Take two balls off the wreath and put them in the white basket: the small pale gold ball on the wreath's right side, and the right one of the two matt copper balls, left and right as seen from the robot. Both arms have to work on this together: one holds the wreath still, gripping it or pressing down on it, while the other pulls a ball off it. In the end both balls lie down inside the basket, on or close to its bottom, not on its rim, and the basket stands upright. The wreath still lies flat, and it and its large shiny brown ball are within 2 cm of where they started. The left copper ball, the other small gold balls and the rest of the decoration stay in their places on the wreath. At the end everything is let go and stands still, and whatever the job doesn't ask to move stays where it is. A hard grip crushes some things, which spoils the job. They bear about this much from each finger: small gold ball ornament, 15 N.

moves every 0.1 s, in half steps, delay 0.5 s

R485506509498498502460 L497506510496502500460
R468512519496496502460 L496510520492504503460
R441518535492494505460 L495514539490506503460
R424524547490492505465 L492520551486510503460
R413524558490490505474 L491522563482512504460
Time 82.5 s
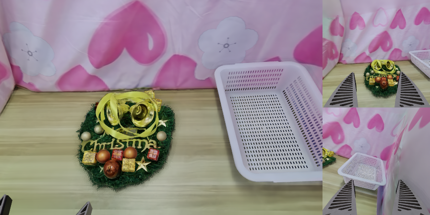C557 R585585252509536593594467504119e569532092 L454580266507536593600500492119e440531103

R409524564491490507495 L492520573482512504460
R407522566491490507500 L491518577482512506474
R410524568491490507500 L489520577482514506495e426576669
R410526568490490505500 L487520577482514506500e420542666
R410526568490492505500 L483522578483512508500
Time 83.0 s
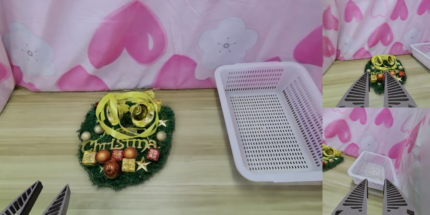C557 R571591258503543590595472511042e571543099 L450587273510547588599502487034e435545114

R410526570491492507500 L477522576481512508500
R412526570491492507500 L467530577477512510500e362400642
R403526567489490509500 L459534584473512512500e383394657
R399528565489490509500e435520602 L454530592475512514500e415394658
R399528565489490509500e432508594 L450518591483510514500
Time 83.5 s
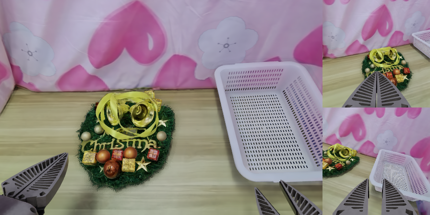C557 R545600272490553584595481523039e569568123 L449595290518562576597502476000e418564151

R399528563487492511500 L471522577483510510500
R409532566489492509500 L472524569485508509500
R411538566489490509500 L474520567487508507500e490410595
R437538562493492507500 L481516556490506505500e495420577
R461536560497496506500 L475502554494502505500
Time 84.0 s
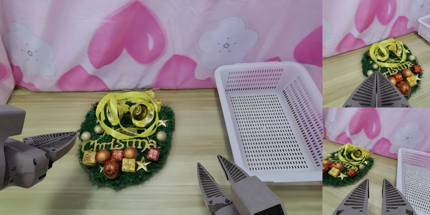C557 R521609287480560577594490532039e556578150 L445606306522578559593501464000e395546183

R476530542496496504500 L489502537
R482520530 L494498529498502502500
R492506519 L499502514e502476520
R495498508 L499494510e497478508
R498496504 L493490511
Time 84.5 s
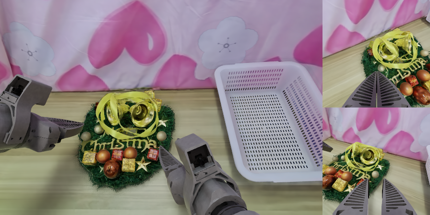C557 R502620302471566569592499539039e546577169 L442617318522587544590500456000e392529206

R498496504 L498498502
R500498504
hold
hold
hold
